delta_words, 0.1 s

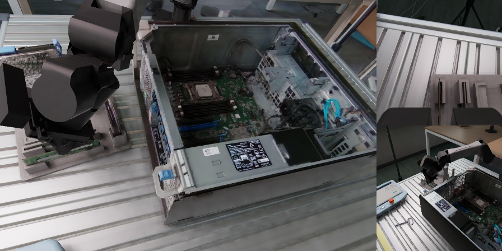R -168 429 220, -59 75 -30, -45 0 89, 0. Camera 476, 15 80 58, 98 -18 0

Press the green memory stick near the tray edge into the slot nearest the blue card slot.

R up 58 away 1 tipnear 5 tipleft 2
